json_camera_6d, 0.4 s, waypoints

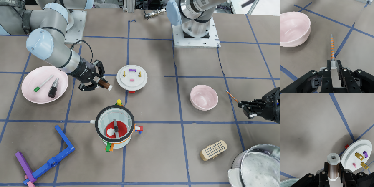R -155 -42 832, 44 34 83, 52 -85 7, 23. L 438 47 866, -42 -16 89, 83 -46 31, 16. Camera 801, 5 -50 -86
{"right": {"position": [-0.155, -0.042, 0.832], "rotation": [-0.730, -0.401, 0.553, 0.521, -0.850, 0.072], "gripper": 0.023}, "left": {"position": [0.438, 0.047, 0.866], "rotation": [-0.358, -0.876, -0.322, 0.834, -0.455, 0.312], "gripper": 0.016}}

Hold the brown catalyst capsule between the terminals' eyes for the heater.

{"right": {"position": [-0.039, -0.106, 0.868], "rotation": [-0.906, 0.215, 0.365, -0.005, -0.867, 0.499], "gripper": 0.000}, "left": {"position": [0.437, 0.047, 0.866], "rotation": [-0.358, -0.877, -0.322, 0.834, -0.455, 0.312], "gripper": 0.000}}
